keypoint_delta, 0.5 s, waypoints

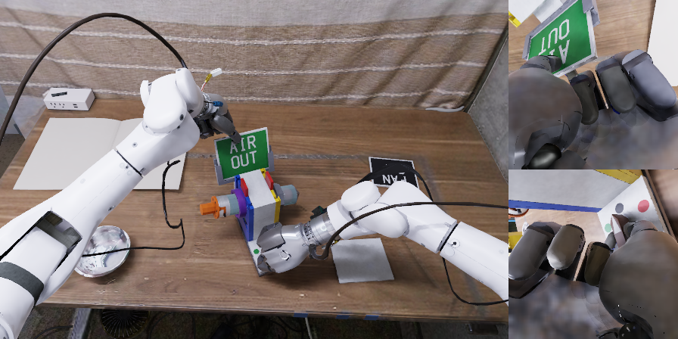R 51 786 435, -17 86 48, 94 0 34, 12, tips -11 -156 231, -8 -172 230, 4 -138 136, 28 -137 128, 36 -151 114. L -33 610 633, 40 89 -20, -37 36 86, 3, tips -48 161 215, -47 170 216, -24 140 124, -1 144 121, 16 150 113. Camera 824, 1 75 66, 100 -1 0

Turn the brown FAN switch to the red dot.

R488501497533500512511501496m500500500 L499489505501499496498502504i500500500l500500500
